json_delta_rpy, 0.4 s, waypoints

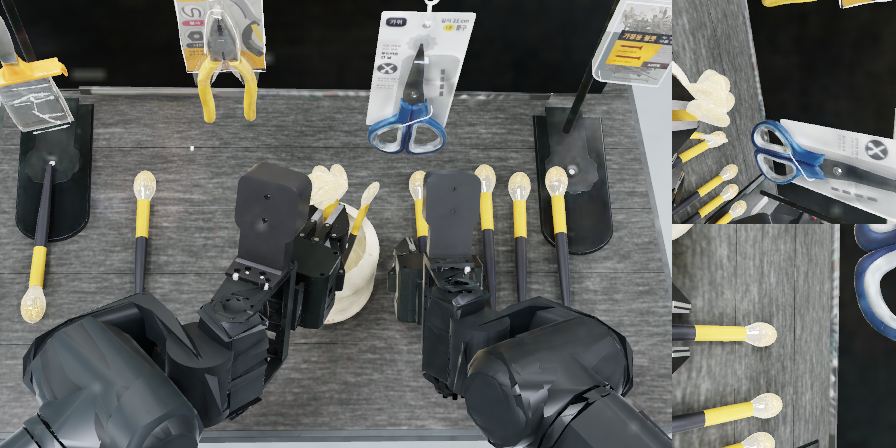R 574 -75 20, 71 4 -71, 5 -100 -1, 25. L 541 29 145, 82 -33 -47, -32 -94 9, 7. Camera 153 29 875, 47 -1 -88, 3 -100 3

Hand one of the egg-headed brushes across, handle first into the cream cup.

{"right": {"position": {"x": 1.4, "y": -2.6, "z": 0.2}, "rotation": {"roll": -0.6, "pitch": 0.1, "yaw": -0.2}, "grip": 0.00}, "left": {"position": {"x": -1.3, "y": -0.5, "z": -2.7}, "rotation": {"roll": 0.0, "pitch": 0.5, "yaw": 0.0}, "grip": 0.35}}
